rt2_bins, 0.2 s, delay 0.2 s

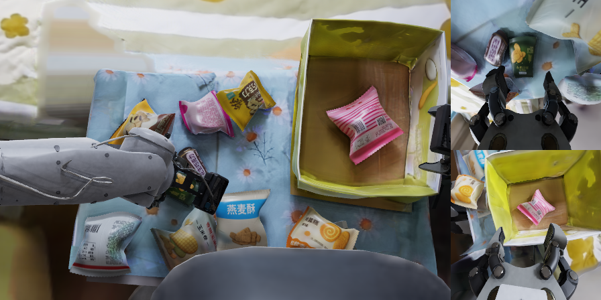R 379 -292 187, 11 63 -76, 98 -17 0, 86. L 289 158 46, 1 -3 -100, -94 33 -2, 73. Camera 198 33 1054, 16 1 -99, 7 -100 0

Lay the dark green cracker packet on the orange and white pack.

0 128 128 128 128 128 128 74 128 128 124 128 128 128 103
